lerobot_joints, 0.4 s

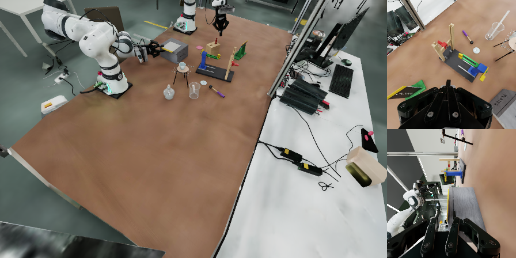R joints 12 -80 119 -148 -72 156 -89, 72 -55 107, 74 67 1, 1 1 -100, 36. L joints 11 0 -51 -135 0 158 8, 466 151 244, 30 -25 -92, -71 -70 -4, 0. Camera 860 -1147 876, -22 54 -81, 89 46 7
{"right_j1.pos": 11.9, "right_j2.pos": -80.0, "right_j3.pos": 119.2, "right_j4.pos": -148.2, "right_j5.pos": -71.8, "right_j6.pos": 155.8, "right_j7.pos": -88.5, "right_grip.pos": 41, "left_j1.pos": 11.2, "left_j2.pos": 0.0, "left_j3.pos": -51.1, "left_j4.pos": -134.9, "left_j5.pos": -0.3, "left_j6.pos": 157.6, "left_j7.pos": 7.6, "left_grip.pos": 0}

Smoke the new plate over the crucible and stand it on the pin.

{"right_j1.pos": 11.5, "right_j2.pos": -78.4, "right_j3.pos": 119.3, "right_j4.pos": -148.3, "right_j5.pos": -72.7, "right_j6.pos": 154.7, "right_j7.pos": -88.3, "right_grip.pos": 41, "left_j1.pos": 11.6, "left_j2.pos": 2.3, "left_j3.pos": -50.1, "left_j4.pos": -132.5, "left_j5.pos": 0.9, "left_j6.pos": 158.7, "left_j7.pos": 5.4, "left_grip.pos": 0}
